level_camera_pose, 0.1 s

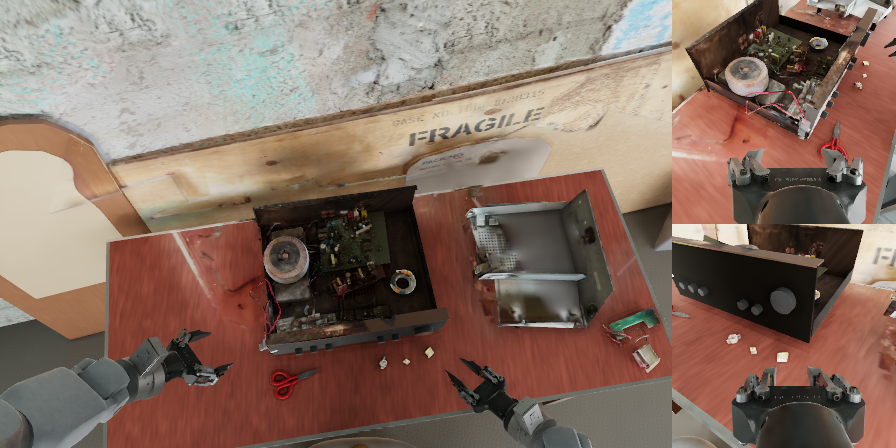R 247 1281 219, -52 56 64, 78 0 63, 41. L -261 1151 235, 48 79 39, 63 0 -77, 80. Camera 1331, -2 91 41, 100 2 0
R562820305448556564578500563041 L435788309548579539563500423080

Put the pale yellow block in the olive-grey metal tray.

R559819306448559562576499565040 L433784310547578542567500425081
